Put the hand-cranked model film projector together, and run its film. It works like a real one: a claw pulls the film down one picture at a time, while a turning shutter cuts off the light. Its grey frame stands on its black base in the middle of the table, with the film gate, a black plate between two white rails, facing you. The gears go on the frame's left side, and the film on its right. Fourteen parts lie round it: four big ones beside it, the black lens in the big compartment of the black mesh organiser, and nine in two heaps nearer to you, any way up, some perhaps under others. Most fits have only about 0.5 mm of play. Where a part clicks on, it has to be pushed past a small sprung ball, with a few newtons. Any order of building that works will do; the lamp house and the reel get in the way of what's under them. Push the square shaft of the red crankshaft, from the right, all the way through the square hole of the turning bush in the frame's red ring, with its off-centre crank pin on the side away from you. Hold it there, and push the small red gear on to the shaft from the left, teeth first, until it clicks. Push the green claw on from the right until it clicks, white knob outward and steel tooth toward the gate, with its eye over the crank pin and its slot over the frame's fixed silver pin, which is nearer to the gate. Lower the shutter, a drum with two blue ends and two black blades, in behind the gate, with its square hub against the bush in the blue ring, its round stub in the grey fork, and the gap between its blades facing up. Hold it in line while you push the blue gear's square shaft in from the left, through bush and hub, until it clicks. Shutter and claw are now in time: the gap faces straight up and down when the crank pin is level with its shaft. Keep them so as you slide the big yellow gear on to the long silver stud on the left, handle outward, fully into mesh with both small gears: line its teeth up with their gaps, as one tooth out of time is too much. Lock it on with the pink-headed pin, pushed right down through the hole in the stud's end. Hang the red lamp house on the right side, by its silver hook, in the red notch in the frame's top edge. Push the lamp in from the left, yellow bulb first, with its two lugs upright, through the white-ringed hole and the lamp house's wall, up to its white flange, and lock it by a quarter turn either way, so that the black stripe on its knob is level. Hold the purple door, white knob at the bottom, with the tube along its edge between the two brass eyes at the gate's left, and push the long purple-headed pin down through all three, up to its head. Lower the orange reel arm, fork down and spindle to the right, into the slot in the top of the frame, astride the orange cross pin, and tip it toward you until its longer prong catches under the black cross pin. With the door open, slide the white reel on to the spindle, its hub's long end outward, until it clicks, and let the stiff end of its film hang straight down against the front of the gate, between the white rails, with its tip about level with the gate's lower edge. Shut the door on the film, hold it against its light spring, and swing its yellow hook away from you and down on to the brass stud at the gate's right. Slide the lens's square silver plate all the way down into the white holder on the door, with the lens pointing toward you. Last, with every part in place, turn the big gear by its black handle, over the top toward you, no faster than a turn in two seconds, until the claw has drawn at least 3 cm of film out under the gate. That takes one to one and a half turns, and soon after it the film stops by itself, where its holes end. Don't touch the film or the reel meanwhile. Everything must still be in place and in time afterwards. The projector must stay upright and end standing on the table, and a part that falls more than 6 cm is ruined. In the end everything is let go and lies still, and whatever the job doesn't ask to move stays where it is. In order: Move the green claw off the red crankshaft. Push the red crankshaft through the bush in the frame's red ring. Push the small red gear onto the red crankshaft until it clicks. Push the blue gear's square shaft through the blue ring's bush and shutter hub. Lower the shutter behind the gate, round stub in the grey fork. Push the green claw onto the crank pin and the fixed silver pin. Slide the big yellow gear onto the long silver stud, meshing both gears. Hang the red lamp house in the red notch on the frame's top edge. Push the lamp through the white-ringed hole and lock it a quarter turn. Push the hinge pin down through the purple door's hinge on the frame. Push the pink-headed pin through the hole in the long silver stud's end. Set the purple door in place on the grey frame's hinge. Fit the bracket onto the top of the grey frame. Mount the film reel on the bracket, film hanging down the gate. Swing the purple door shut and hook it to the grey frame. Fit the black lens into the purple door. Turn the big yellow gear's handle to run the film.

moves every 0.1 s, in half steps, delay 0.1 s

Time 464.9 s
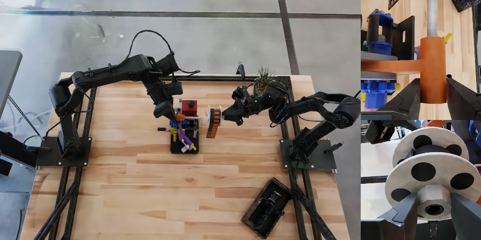C566 R537709343406496465499600492024 L497712341549566443498436423018

R493500496
R491500495
R491500495499498499490
R491500495
